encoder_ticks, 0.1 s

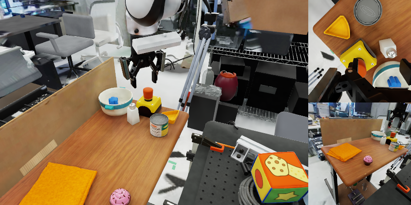R joints -23 18 8 -120 -6 136 27, 562 -150 160, -1 0 -100, 61 79 -1, 69. Camera 254 422 507, 36 -76 -55, -90 -43 0
1790,2248,2139,687,1975,3595,2353,69

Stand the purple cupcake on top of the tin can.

1814,2209,2152,631,1977,3616,2399,68
